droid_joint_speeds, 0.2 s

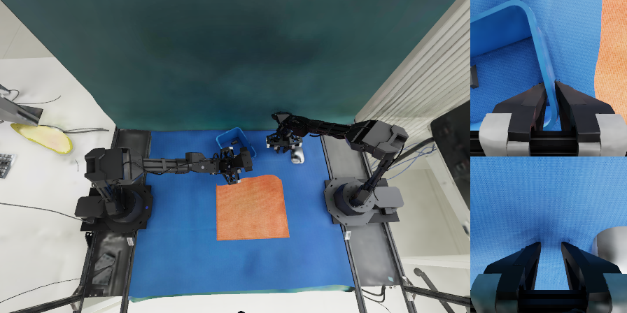R joints -45 16 23 5 56 40, 242 -207 27, -10 -1 -99, 1 -100 1, 21. L joints 13 19 17 26 26 -15, 159 -8 62, 32 -46 -83, -95 -20 -25, 6. Camera -176 3 944, 40 0 -92, -3 -100 -2

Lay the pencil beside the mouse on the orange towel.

[0.03, -0.35, -0.30, 0.01, 0.61, 0.31, 0.68, 0.00, 0.00, 0.00, 0.00, 0.00, 0.00, 1.00]
